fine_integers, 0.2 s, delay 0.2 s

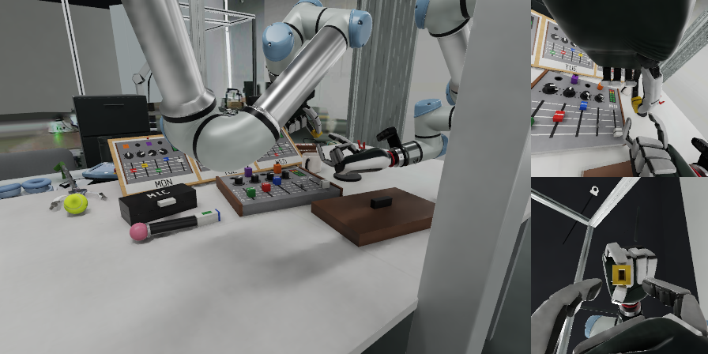R 310 -154 219, 70 36 62, 10 81 -58, 45, tips 29 101 207, 30 160 208, 11 102 144, -14 105 142, -31 108 141. L 338 -136 246, -40 -50 -77, 91 -30 -28, 25, tips -29 99 211, -31 138 211, -14 98 148, 10 103 143, 26 109 141. Camera -361 557 398, 78 -54 -31, -57 -82 0
30993,-15416,21885,-5515,7173,-3268,4545,2856,10107,20743,3040,15963,20797,1088,10235,14429,-1399,10464,14223,-3138,10785,14129,33841,-13590,24641,22012,17615,-9955,2454,-2911,9858,21075,-3111,13792,21083,-1443,9768,14795,980,10328,14340,2646,10852,14056

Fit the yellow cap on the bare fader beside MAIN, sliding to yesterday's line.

27204,-11708,19901,-5798,8077,-2068,5336,2843,10139,20728,3039,15955,20796,1090,10235,14415,-1398,10464,14215,-3138,10785,14128,33841,-13590,24641,22013,17619,-9954,0,-2935,9773,21119,-3119,13844,21102,-1443,9768,14793,980,10328,14338,2645,10852,14051
